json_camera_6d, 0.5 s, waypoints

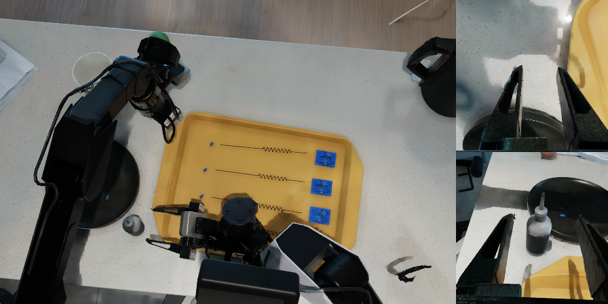R -136 141 995, -97 -12 20, 17 -95 25, 53. L -144 -82 1119, 7 17 98, 79 59 -15, 28. Camera 1118, 0 -26 -96
{"right": {"position": [-0.136, 0.141, 0.995], "rotation": [-0.158, -0.275, -0.948, 0.171, -0.954, 0.248], "gripper": 0.053}, "left": {"position": [-0.144, -0.082, 1.119], "rotation": [0.609, -0.788, 0.092, 0.790, 0.593, -0.153], "gripper": 0.028}}

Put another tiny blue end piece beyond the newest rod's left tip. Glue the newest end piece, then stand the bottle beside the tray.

{"done": true}
